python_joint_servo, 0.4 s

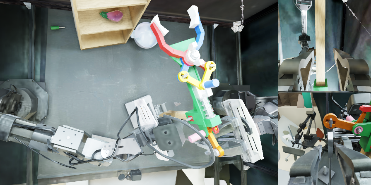R joints 5 -29 18 54 20 -52, -102 -60 473, -37 93 -4, 93 37 0, 22. L joints -19 -7 3 65 44 -70, -24 -24 409, 36 -90 -25, 93 38 -1, 32. Camera -4 200 850, 6 -26 -96, -1 -97 26
right.servo_j([0.079, -0.510, 0.321, 0.947, 0.342, -0.915])
right.gripper.move(0.022)
left.servo_j([-0.326, -0.124, 0.061, 1.127, 0.769, -1.221])
left.gripper.move(0.032)

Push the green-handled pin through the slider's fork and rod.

right.servo_j([0.066, -0.537, 0.337, 0.934, 0.355, -0.901])
left.servo_j([-0.351, -0.148, 0.078, 1.119, 0.785, -1.214])
left.gripper.move(0.033)
